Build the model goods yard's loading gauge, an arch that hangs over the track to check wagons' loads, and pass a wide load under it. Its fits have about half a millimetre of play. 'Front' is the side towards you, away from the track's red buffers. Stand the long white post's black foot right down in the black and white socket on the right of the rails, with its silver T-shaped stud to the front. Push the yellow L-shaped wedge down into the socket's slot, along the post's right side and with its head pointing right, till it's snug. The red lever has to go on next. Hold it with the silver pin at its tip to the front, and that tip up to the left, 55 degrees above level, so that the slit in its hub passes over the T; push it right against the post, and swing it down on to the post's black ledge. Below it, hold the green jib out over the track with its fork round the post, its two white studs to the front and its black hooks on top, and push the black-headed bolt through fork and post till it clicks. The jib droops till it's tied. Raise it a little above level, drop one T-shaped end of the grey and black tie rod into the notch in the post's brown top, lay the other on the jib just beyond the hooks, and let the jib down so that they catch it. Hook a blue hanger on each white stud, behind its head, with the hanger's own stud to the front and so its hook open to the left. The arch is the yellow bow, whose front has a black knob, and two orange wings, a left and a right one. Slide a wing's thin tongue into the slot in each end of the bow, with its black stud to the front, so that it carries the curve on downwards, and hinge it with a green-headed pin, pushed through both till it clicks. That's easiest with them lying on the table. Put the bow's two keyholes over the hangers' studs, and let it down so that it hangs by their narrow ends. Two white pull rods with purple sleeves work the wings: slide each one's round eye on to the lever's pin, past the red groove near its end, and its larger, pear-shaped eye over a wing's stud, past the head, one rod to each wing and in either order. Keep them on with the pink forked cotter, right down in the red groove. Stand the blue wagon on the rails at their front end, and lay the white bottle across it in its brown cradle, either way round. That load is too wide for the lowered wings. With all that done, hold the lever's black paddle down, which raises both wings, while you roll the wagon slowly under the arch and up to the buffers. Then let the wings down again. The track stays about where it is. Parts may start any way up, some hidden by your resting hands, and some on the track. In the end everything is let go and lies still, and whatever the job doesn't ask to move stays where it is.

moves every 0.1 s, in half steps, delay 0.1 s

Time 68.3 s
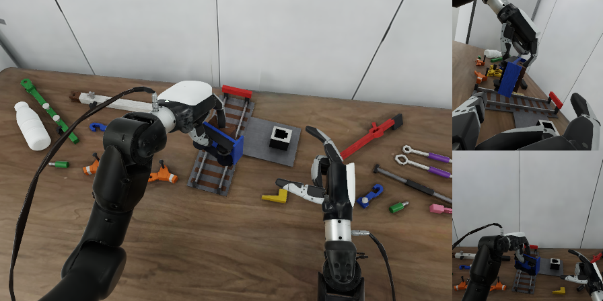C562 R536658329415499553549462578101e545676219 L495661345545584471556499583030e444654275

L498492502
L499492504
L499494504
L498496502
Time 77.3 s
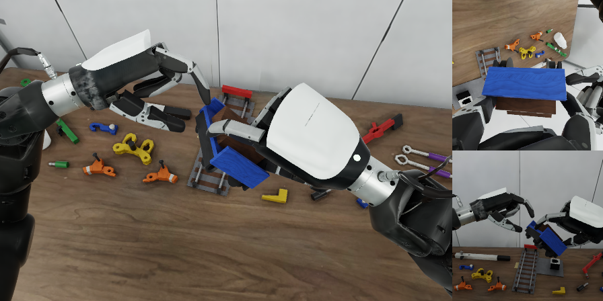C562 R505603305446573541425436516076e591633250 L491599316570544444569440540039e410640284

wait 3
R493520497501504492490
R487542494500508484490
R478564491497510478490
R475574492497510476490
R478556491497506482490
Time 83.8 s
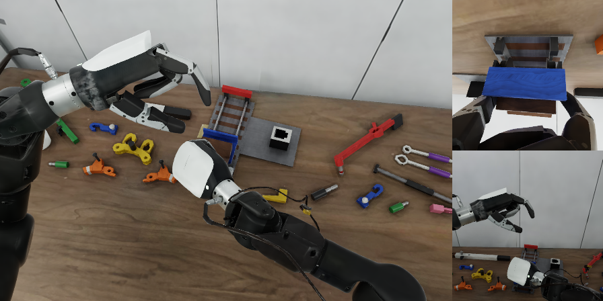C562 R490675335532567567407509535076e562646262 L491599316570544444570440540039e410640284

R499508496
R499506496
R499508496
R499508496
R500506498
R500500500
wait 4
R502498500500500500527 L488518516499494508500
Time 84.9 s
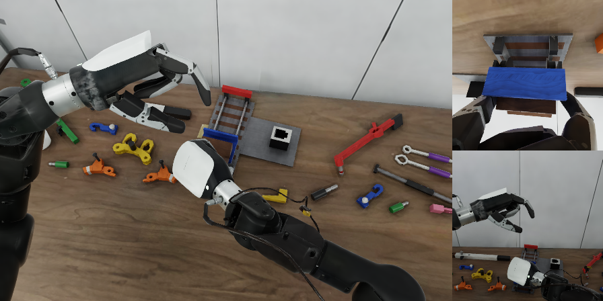C562 R490675335532567567407509536076e562646262 L491599316570544444570440540039e410640284

R502494498500500500527 L476536532498486514500
R504496497500500500518 L468548545498480516495
R504496499502500500505 L464552546498478516495
R504498501 L468552541496480517500
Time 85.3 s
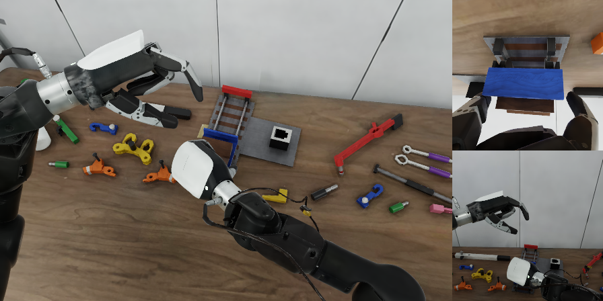C562 R490674334531568566407509535093e562646262 L487605322571550451570446546039e406639283

R504494497 L467550539496482517500
R501492494 L466552543497480519500
R501490494 L464552544496478517500
R501486490 L464552544498478516500
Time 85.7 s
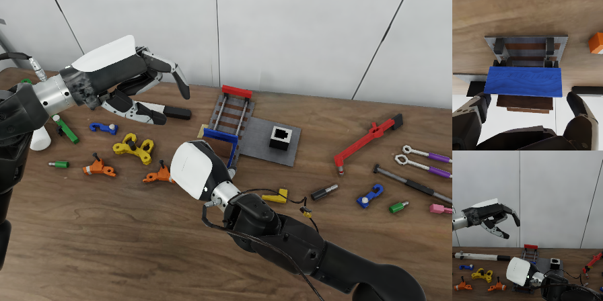C562 R489673333531568567407508535094e562646262 L479616331570559460569456557039e401639281

R498482486 L464554546498478516500
R496480484 L466552543496480517500
R496480486 L466552541496480517500
R496482486 L464552544497478519500
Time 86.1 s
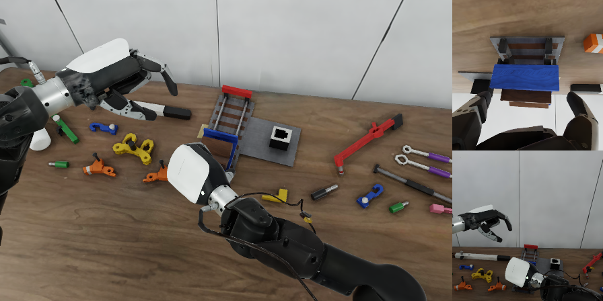C562 R488670330531568566407509535094e562646262 L473626340568567469565464567039e398639279

R496482486 L464552544496478517500
R499488492 L466552543496480517500e508510497
R500492498 L464552544496480517500e514512498
R504496501 L471550539496482515500
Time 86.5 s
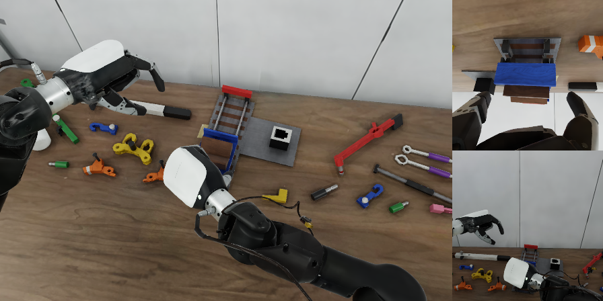C562 R487669328531568567407508535094e562646262 L464636350563575479558472577039e397640279

R505496503 L473550538496482515500
R505496503 L472552540496480517500
R505498503 L472550542498480514500e527516502
R505498503 L473550540498480514500e535520503
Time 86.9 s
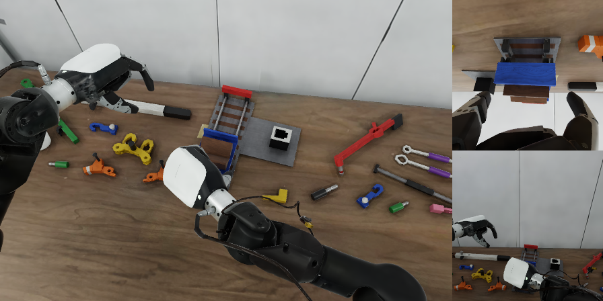C562 R487669328531568567407508535094e562646262 L457645358556582487549480584039e399641279

L479550539496482513500
L477552538496482513500
L473552540496482517500
L474550542498480516500e544512508
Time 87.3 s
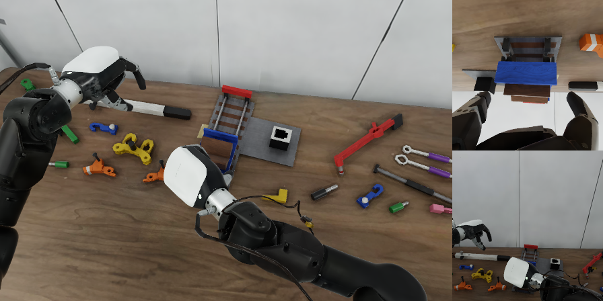C562 R488668328531568567407509535094e562646262 L450656366548587492540486591039e405643280

L476546542498480514500e552516509
L485550537495482511500
L481552539496482513500
L478546542498482514500
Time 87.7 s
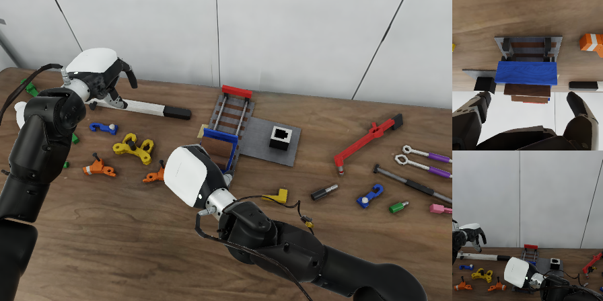C562 R488668328531568567407509535094e562646262 L444664373540592497529491595039e411644281

L481544535498484512500e550500513
L488540528497488510500e550504509
L503538518496492503500
L502530516499494504500
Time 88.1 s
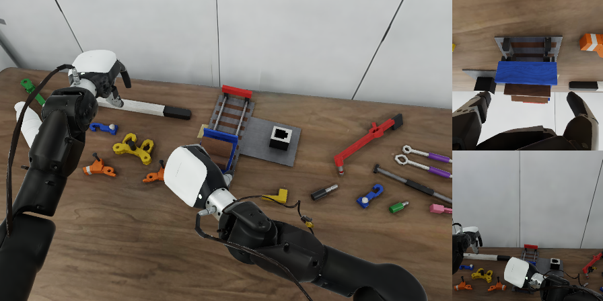C562 R488668328531568567407509535094e562646262 L438673380531595499520494598039e417644283

L498518512501496504500
L499516508
L501516506500498502500e528506500
L503516504e530508500
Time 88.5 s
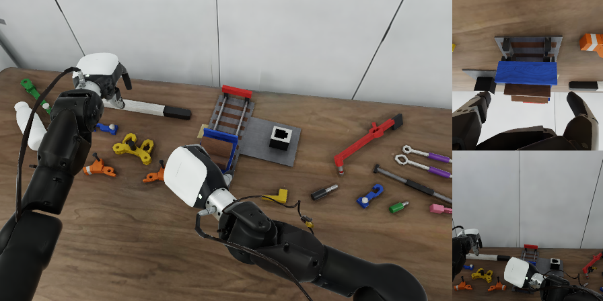C562 R488668328531568567407509535094e562646262 L437677382528596500517495598039e420643284

L514516502497498496500
L508518503
L503514504
L503510504
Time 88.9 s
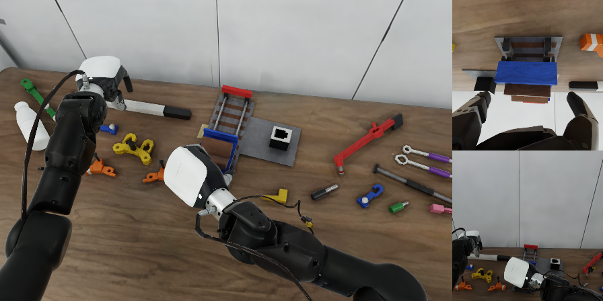C562 R488668328531568567407509535094e562646262 L437680382528596500516496599039e424644284

L504504501
L506500501
L508498501e514504498
L506498501e514504498
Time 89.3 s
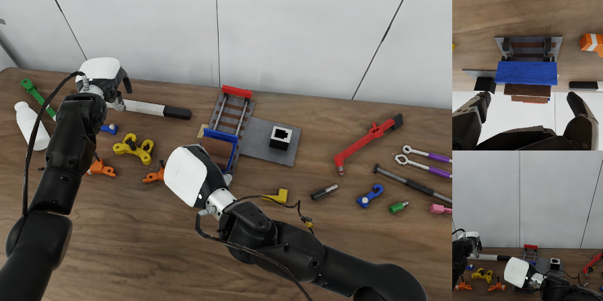C562 R488668328531568567407509535094e562646262 L436681383527596500516496599039e424644284

L510500501
L506500499
hold
hold
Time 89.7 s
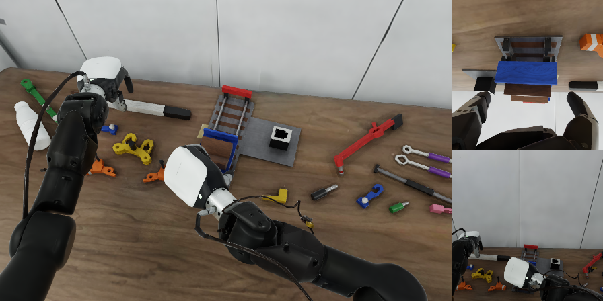C562 R488668328531568567407509535094e562646262 L437681383528596500516495599039e425644284

hold
hold
hold
hold
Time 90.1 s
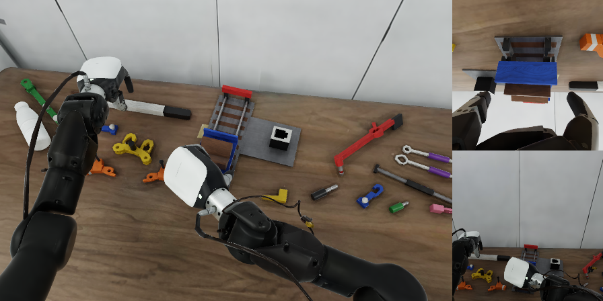C562 R488668328531568567407509535094e562646262 L437681383528596500516495599039e426644284

L500512500
L500524500
L502534498
L503538495
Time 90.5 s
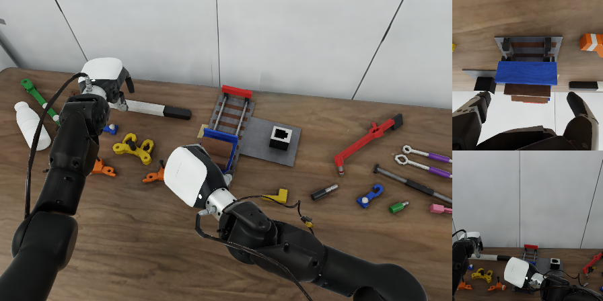C562 R488668328531568567407509535094e562646262 L438683383528596501516494599039e426644284

L503534495
L502528498
L500520500
L500518500e514502498
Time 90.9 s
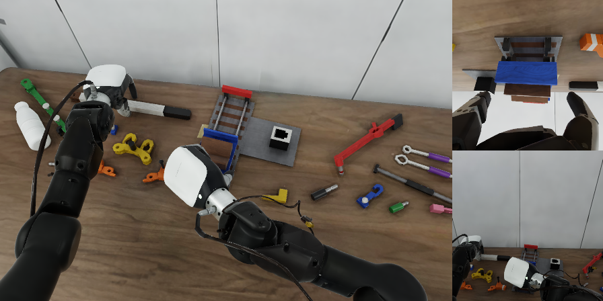C562 R488668328531568567407509535094e562646262 L438689383528596500516495599039e428645284

L502510498500498500481e514504498
L506506497499498496481
L502504498500500498477
L498504498498498500483
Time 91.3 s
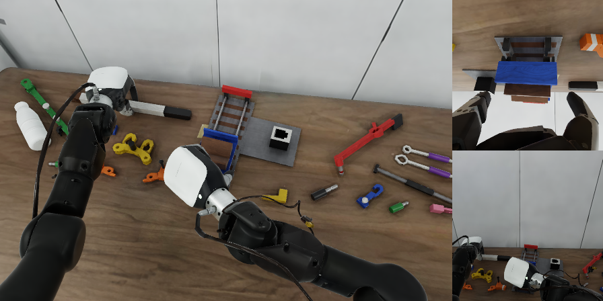C562 R488668328531568567407509535094e562646262 L438689383527596500516495599019e429645284

L496504499498498500485
L498502498500500500485
L498502498500498500485
hold
L496494499
L494484499
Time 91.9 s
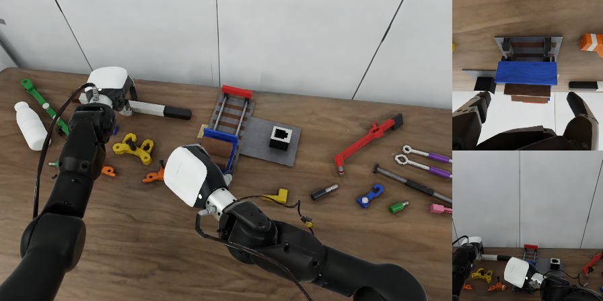C562 R488668328531568567407509535094e562646262 L438689383528596501516495599019e429645284

L491466495
L491450495
L489444494
L489442494e503510492
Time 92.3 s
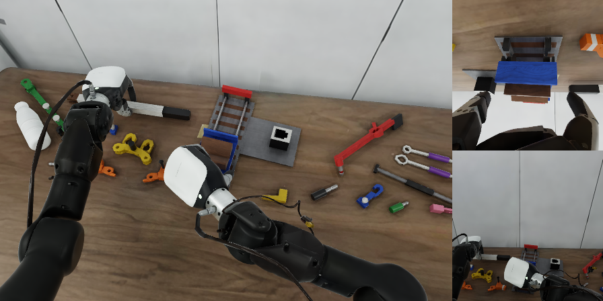C562 R488668328531568567407509535094e562646262 L438684380529596498516497599019e428647282

L492462497e507508495
L500482502
L506496501
L506498499
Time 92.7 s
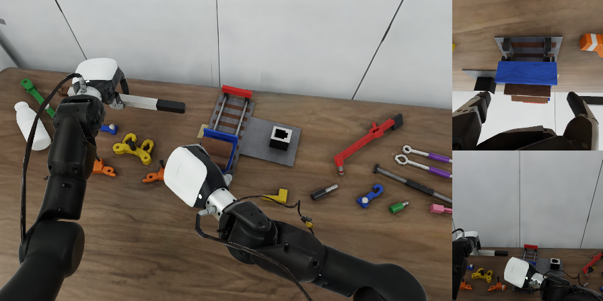C562 R488668328531568567407509535094e562646262 L436679380528596501515495599019e428648282

L502496500
L502496502
L500496502
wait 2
R518486499501504508500 L505486503507502507490
R536472499502508516500 L509476507514506512490
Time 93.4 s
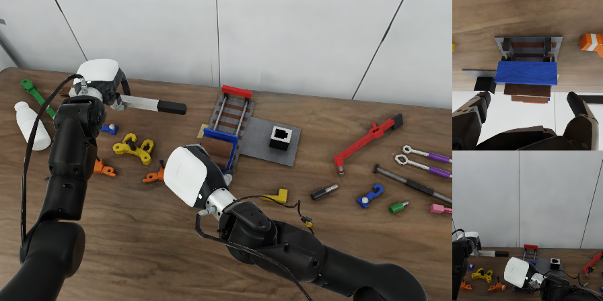C562 R488668328531567567407508535094e563646261 L436679380527596501515495599019e428648281

R561456501504512526500 L519464507521510517490
R573448500505514532500 L525456506525512521490
R581448500507516533500 L531452504527516522490
R583452500507516535500 L535450503529518522490
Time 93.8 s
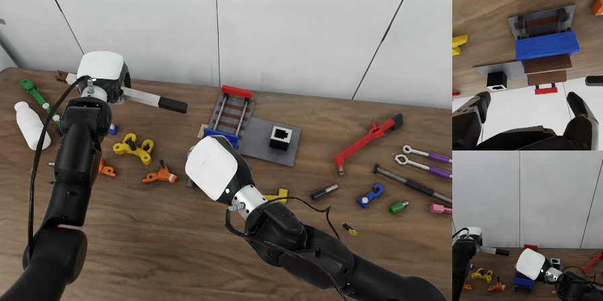C562 R499659329525570567410492542094e572646256 L439671382515598513522484596019e428651280

R581464498505516534500 L539452502527516520490
R581472498505516532500 L541454502525516521490
R556486498503512522500e515532447 L531470502518512514490
R557488500503512522500e506538445 L533468503518512514490
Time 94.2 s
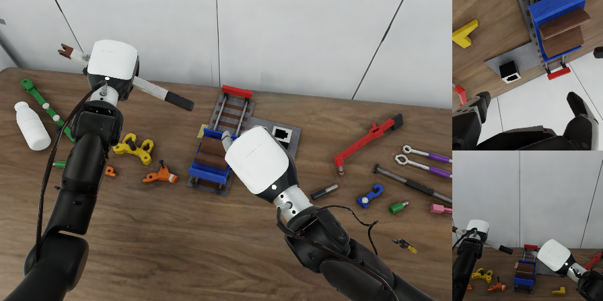C562 R514651329516572567419471550094e581648246 L445661383503595530535471589019e428653278

R560486497504512528500 L537460507521514517490
R550492497503510522500 L531468506516512512490
R556492498503512520500 L537466507518514512490
R564484499504514528500e499528452 L546456508523516517490
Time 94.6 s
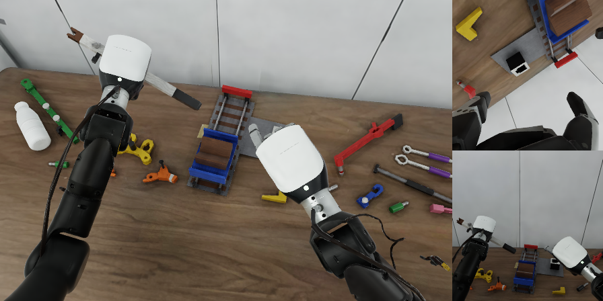C562 R525648329508573568428457555094e583654237 L452655384496591542546464581019e429653277

R555488500503512520500e492530459 L537464505518512512490
R557490500503512522500 L543464502518514512490
R559488500504512530500 L549458503522518515490
R553490500503512522500 L541466502516514512490
